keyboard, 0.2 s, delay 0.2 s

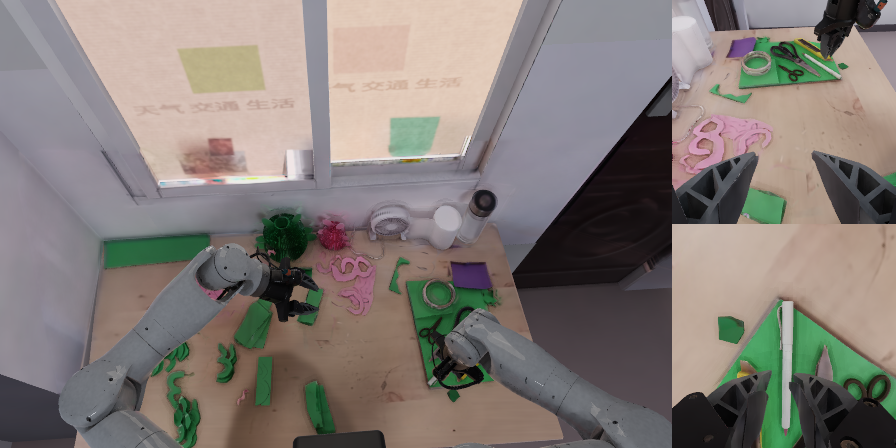R 283 1189 275, 0 100 0, -65 0 76, 21. L -55 1049 396, 71 71 1, 1 0 -100, 44. Camera 1246, 0 87 50, 100 0 0

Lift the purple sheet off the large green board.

R> d4 w6 k1 e2 z11
